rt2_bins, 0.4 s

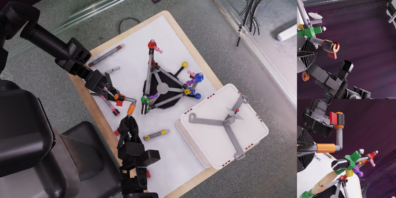R 285 -26 205, 39 89 -24, 64 -44 -62, 13. L 292 58 227, 27 -92 28, -90 -35 -26, 0. Camera 270 -193 1102, 13 21 -97, 85 -53 0

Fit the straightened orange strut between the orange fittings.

0 128 128 128 128 128 128 255 133 108 135 126 126 128 255
